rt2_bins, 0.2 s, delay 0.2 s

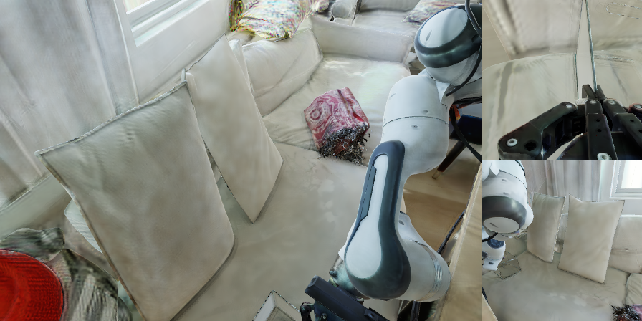R 289 349 126, 0 69 -72, 100 1 1, 4. Camera 278 544 845, 48 -54 -69, -78 -62 -5

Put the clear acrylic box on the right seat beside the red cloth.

0 131 120 148 127 128 127 254
